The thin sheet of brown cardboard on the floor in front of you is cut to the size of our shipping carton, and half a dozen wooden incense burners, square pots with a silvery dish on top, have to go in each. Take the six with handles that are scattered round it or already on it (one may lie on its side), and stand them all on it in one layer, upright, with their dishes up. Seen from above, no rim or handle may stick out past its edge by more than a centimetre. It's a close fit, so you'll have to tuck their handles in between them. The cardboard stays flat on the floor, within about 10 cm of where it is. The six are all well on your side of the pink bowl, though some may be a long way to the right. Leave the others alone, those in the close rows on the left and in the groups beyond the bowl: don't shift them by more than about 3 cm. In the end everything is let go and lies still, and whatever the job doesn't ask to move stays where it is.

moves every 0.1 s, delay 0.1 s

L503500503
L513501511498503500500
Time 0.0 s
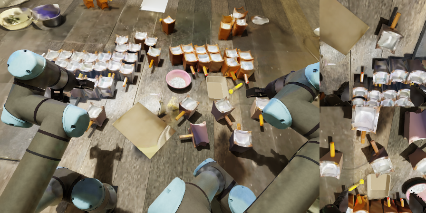C557 R606656363501589546400498504088 L421653371503587548400501505088

L528504523496506501500
L545507534493510501500
L561512543492512502500
L575518548490515502500
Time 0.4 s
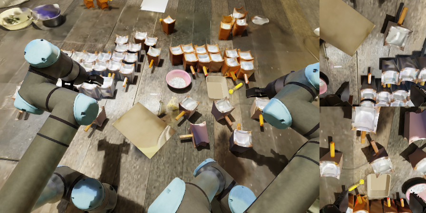C557 R606656363501589546400498504088 L434655382507591541401500515088

L589527551489516503500
L600537549488517503500
L610547545488518504500
L615556537487519504500
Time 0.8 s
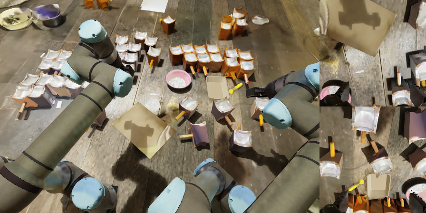C557 R606656363501589546400498504088 L468667401510596526406501535088

L617564529487519505500
L615571518488517505500
L609574508489516505500
L599574500490515504500
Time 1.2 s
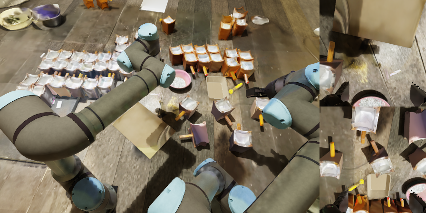C557 R606656363501589546400498504088 L509692411509599508416503555088

L585569494491514504500
L569561490493511504500
L551547490495508503500
L532530493497505502500
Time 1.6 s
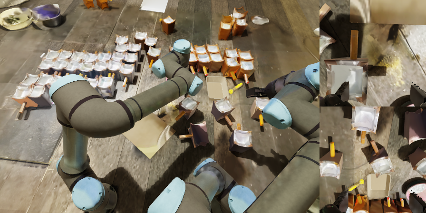C557 R606656363501589546400498504088 L536714409505600497425505566088

L514514497
L504504499
hold
hold
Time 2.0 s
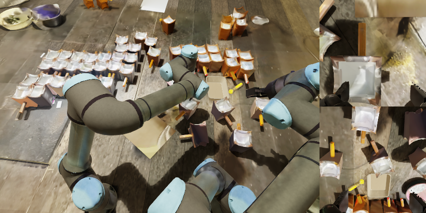C557 R606656363501589546400498504088 L539717408504600496427505568088

hold
L500507500500500500460
L499513500500499500460
L499517500500499500460
L498514500500499500467
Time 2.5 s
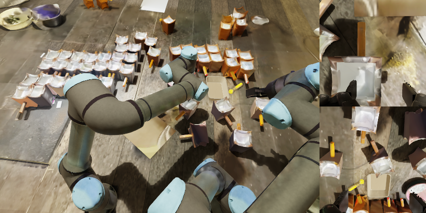C557 R606656363501589546400498504088 L539721408504600496426505567053

L499514500500500500483
L500515499500500500491
L501517499
L501515499
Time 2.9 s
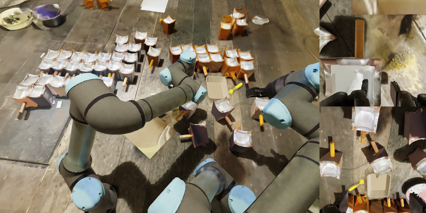C557 R606656363501589546400498504088 L539726408504600496426505567035

L501511500500500500490
L500508500500500500490
L500504500500500500465
L500502499500500500474
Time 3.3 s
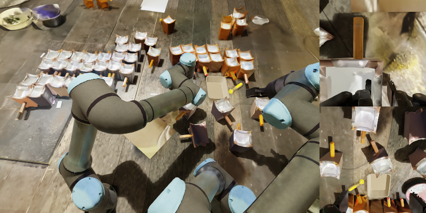C557 R606656363501589546400498504088 L539729408504600496426505567024

L500501500500500500476
L500501500500500500490
L500501500500500500490
L500501499499500500490
L500478500
L500456499
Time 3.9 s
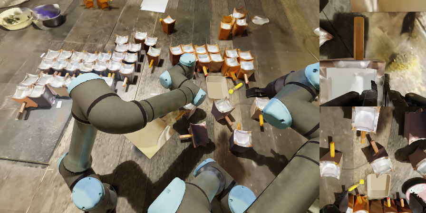C557 R606656363501589546400498504088 L539729408504600495426506567011

L501459501501519499490
L500479500502537497490
L500497500503552497490
L500498500503551497490
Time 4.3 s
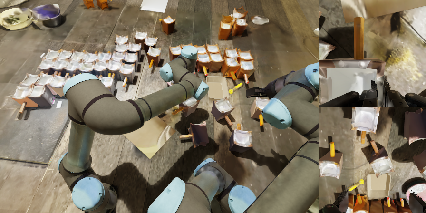C557 R606656363501589546400498504088 L539719408504600495456506589011

L500498501503552498490
L501498500502551498490
L501497500502552498490
L501499500502552497490
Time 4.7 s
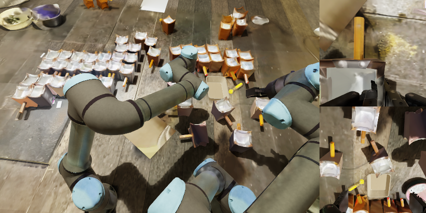C557 R606656363501589546400498504088 L539718408504600496519503598011

L500499500502533498490
L500500500501514499490
hold
L501497500
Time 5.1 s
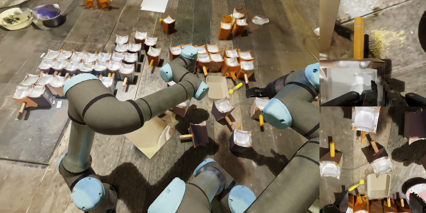C557 R606656363501589546400498504088 L539719408504600496547502588011

L501497500
L501498500
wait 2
L495498498500501500490
L483495491500506500490
L464493480501512501490
L445492470501518502490
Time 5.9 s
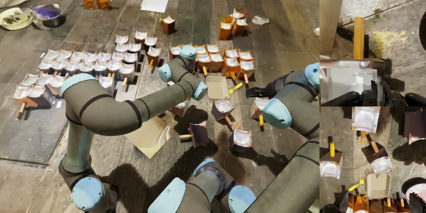C557 R606656363501589546400498504088 L534717405504600496552501585011

L431494461502522503490
L421497455501526503490
L416502450501527503490
L416508450500527503490
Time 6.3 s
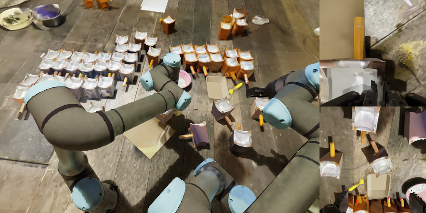C557 R606656363501589546400498504088 L508716388499600497576503565011

L422512451500525503490
L432515457500522502490
L446514465500517502490
L465510478500511501490
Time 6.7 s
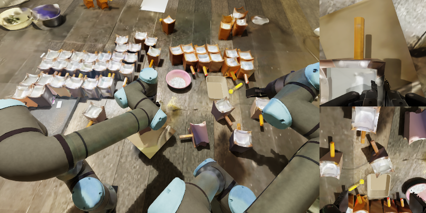C557 R606656363501589546400498504087 L483720371495600498591505541011

L484505491500505501490
L496501498
hold
hold
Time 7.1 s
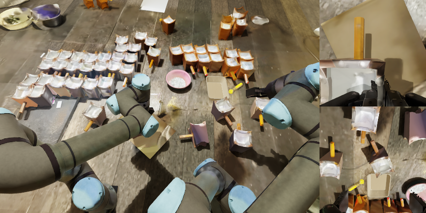C557 R606656363501589546400498504087 L479721368495600498593506537011

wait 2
L500504501
L500508501
L500513501
L499516500
L499517500
L499513500
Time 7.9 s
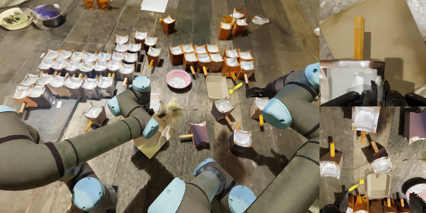C557 R606656363501589546400498504087 L479726368495600498593506537011

L499509500
L500505500
L500504499
L500503499500500500514
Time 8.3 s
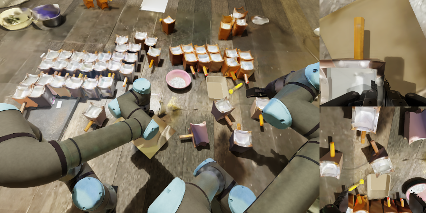C557 R606656363501589546400498504087 L479728368495600498593506537011

L499502499500500500514
L499501500500500500514
hold
L500476500
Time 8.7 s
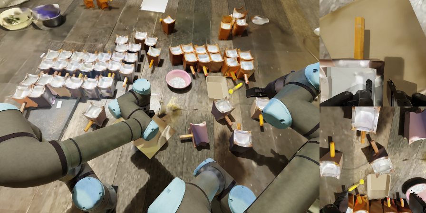C557 R606656363501589546400498504087 L479729368495600498593506537024

L500452500
L501456501
L500482500
hold
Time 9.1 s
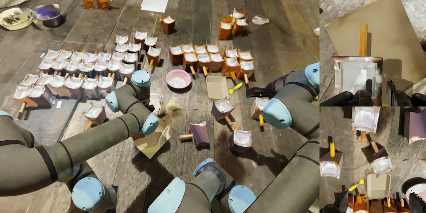C557 R606656363501589546400498504087 L479716368495600498593506538024

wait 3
L505501501498501500500
L521502501494502499500
L543503503488504497500
L565507504483506495500
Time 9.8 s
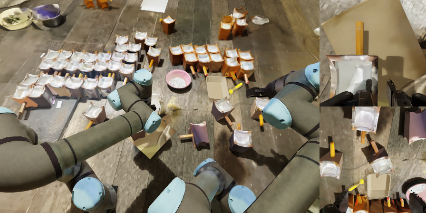C557 R606656363501589546400498504087 L486717369496600492593507535024

L580512505478507494500
L589519505476507493500
L593524505475506492500
L592529505475505491500
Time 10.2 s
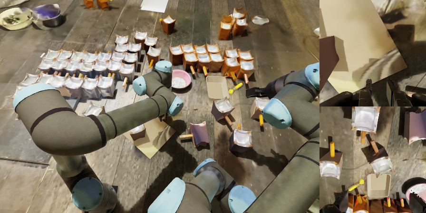C557 R606656363501589546400498504087 L516723372504593464597506525024

L585531504477503491500
L572531503480502492500
L554526502485501494500
L534518502490501496500
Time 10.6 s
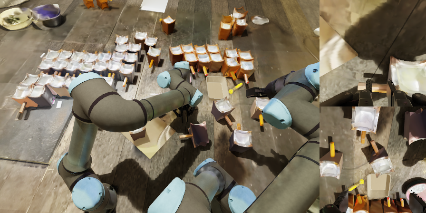C557 R606656363501589546400498504087 L543734375512580442598500521024

L515509501496500498500
L504503500
hold
hold
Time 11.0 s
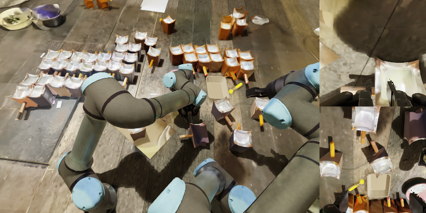C557 R606656363501589546400498504087 L547736375514578439598499521024

hold
L501504496500500500512
L502508492500500500512
L502512489500500500511
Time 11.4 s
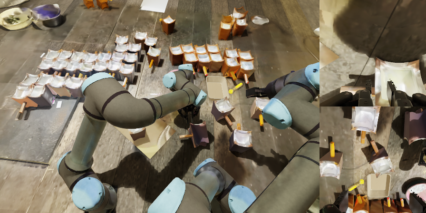C557 R606656363501589546400498504087 L547737374513578439598500521036

L502510491
L502510491
L502511491
L502513490
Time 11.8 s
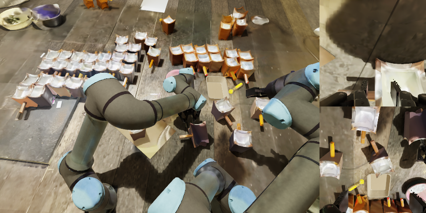C557 R606656363501589546400498504087 L548741370513578439598500521036

L502512491
L501509493500500500490
L500507495500500501490
L500504498500500501464
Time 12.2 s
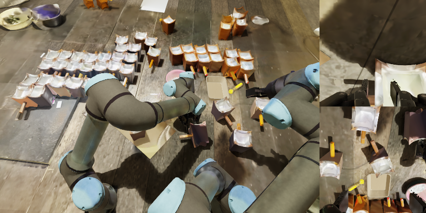C557 R606656363501589546400498504087 L549744368513578439598499521026

L500503499500500500474
L500502500499500500476
L500502500499500500490
L499502500500500500490
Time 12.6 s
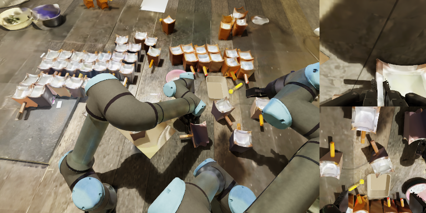C557 R606656363501589546400498504087 L549744368513578439598500521010

L499502500500500500490
L499480500
L500500500
L500500500
